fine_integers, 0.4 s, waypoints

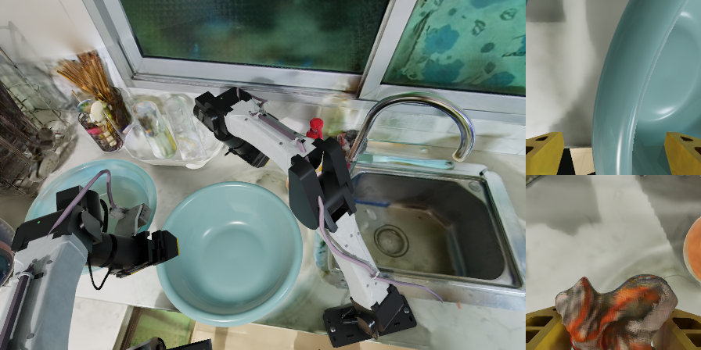R 446 -63 102, 26 -39 -88, -81 -58 2, 45. L 207 196 118, 11 -42 -90, -1 -90 43, 67. Camera -12 18 713, 53 -11 -84, -21 -98 0
44612,-6311,10192,25249,-12921,6209,4511,20659,19602,11803,26973,238,1440,6669

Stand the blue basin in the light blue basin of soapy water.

41553,-3842,17007,26856,-9788,7633,4060,20517,18925,10728,27039,183,1503,6348
